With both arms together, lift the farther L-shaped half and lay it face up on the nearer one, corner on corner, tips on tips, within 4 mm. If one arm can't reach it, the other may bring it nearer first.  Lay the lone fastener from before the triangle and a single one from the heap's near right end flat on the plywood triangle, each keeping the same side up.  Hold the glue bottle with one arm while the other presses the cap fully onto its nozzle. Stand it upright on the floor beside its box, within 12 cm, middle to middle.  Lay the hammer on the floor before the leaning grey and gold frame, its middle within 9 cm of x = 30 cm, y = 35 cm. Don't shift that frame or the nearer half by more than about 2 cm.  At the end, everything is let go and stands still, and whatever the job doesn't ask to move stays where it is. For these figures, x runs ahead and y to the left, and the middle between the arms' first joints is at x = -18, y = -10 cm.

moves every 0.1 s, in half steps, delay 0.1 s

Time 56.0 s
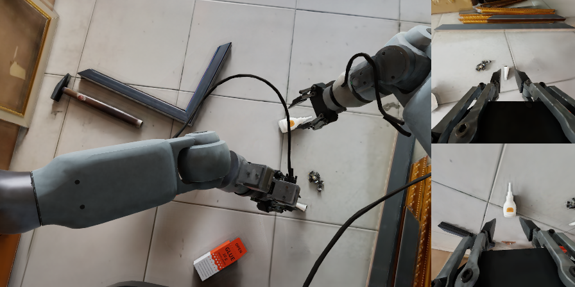C578 R544673301460592497531510405054e582563220 L544670246569567473466497406028e419573239

R502502497e475524487 L515510495503508499500
R493500500 L510510499502506501500
L510508499502506501500
R506500499 L513508499
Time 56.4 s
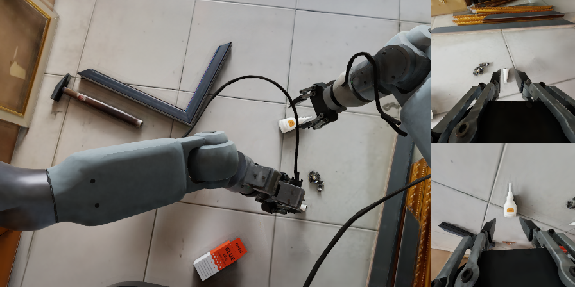C578 R544673300460592497531510405054e580565219 L547671244568567470461499408028e423573240

L511510498502506501500
L508508498
Re486510496 L503502502
Re488510497
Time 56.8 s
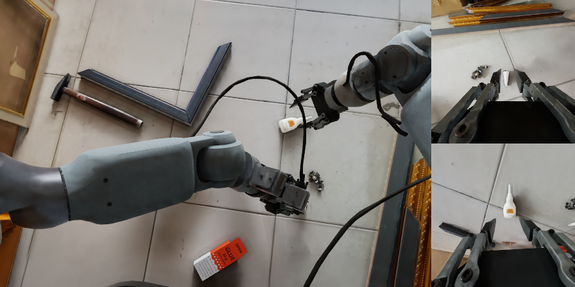C578 R545673300461592496531509406054e580565219 L549673243567567469459499409028e426574241

R496500500
hold
hold
hold
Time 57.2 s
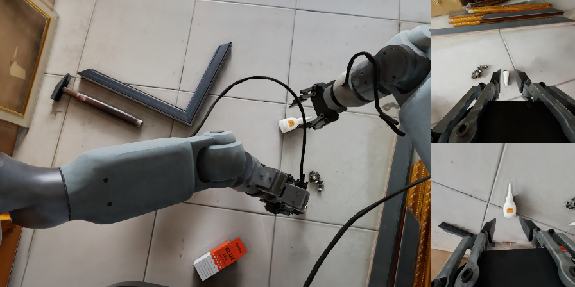C578 R545673300461592497531510405054e579566218 L549673244567567469459499409028e426574241

hold
hold
hold
hold
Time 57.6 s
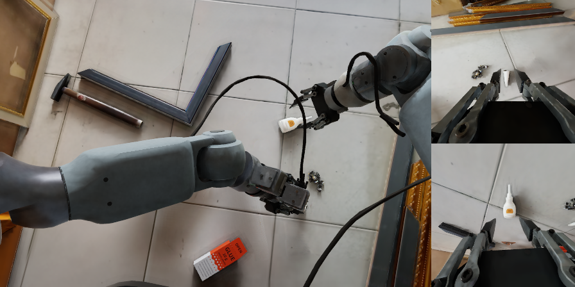C578 R545673300461592497531510405054e578566218 L549673244567568469459499409028e427574241

R499514497 L503516499
R499530494 L504530500
R500540493 L503542499
R503542495 L498546499
R506532499 L497540501
